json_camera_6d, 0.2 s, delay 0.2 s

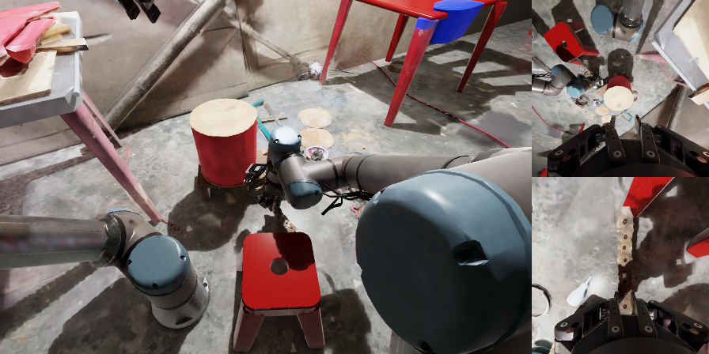R 25 92 849, -7 59 80, -84 39 -36, 25. L -216 -290 450, 19 29 94, -91 -31 28, 40. Camera 733, 0 -68 -73
{"right": {"position": [0.025, 0.092, 0.849], "rotation": [0.530, 0.705, -0.471, -0.845, 0.393, -0.363], "gripper": 0.025}, "left": {"position": [-0.216, -0.290, 0.450], "rotation": [-0.369, 0.906, -0.208, -0.910, -0.306, 0.279], "gripper": 0.040}}

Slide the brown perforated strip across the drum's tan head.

{"right": {"position": [0.025, 0.085, 0.844], "rotation": [0.529, 0.707, -0.470, -0.845, 0.392, -0.363], "gripper": 0.000}, "left": {"position": [-0.216, -0.290, 0.450], "rotation": [-0.370, 0.906, -0.206, -0.909, -0.307, 0.280], "gripper": 0.040}}
